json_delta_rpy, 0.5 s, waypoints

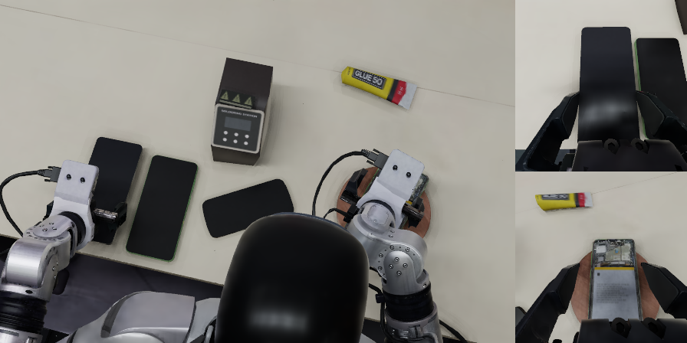R 303 -105 53, 71 -19 -68, -28 -96 -3, 82. L 187 321 29, 65 -2 -76, 0 -100 3, 74. Camera -68 12 955, 36 9 -93, 23 -97 0

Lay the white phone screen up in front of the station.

{"right": {"position": {"x": -2.2, "y": -7.3, "z": -11.2}, "rotation": {"roll": -2.2, "pitch": 0.7, "yaw": -0.7}, "grip": 1.00}, "left": {"position": {"x": -2.2, "y": 4.6, "z": -6.7}, "rotation": {"roll": 0.5, "pitch": 0.4, "yaw": 0.9}, "grip": 0.41}}
